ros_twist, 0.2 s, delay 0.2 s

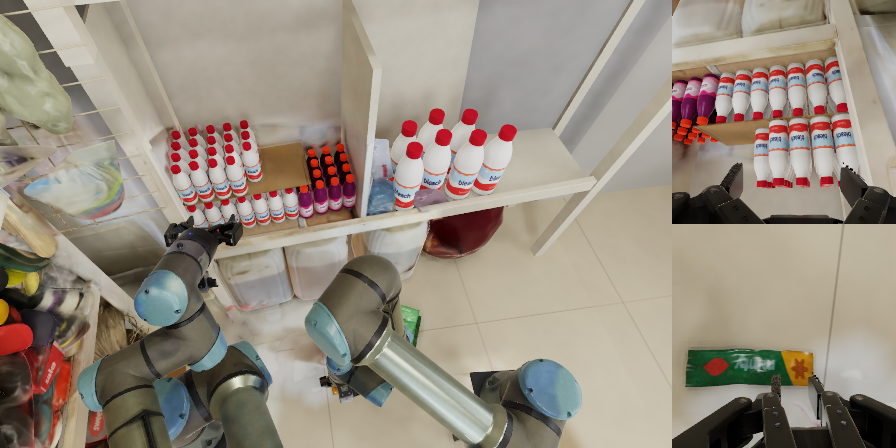R 144 22 77, 0 0 -100, -19 98 0, 29. L 372 300 744, 85 -1 -52, 3 100 1, 87. Camera -131 47 1477, 54 -3 -84, -5 -100 0

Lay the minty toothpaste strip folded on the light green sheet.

right_twist: {linear: {x: 0.000, y: 0.005, z: -0.002}, angular: {x: 0.00, y: 0.00, z: 0.00}}
right_gripper: {position: 0.029}
left_twist: {linear: {x: 0.000, y: 0.000, z: 0.000}, angular: {x: 0.00, y: 0.00, z: 0.00}}
left_gripper: {position: 0.087}
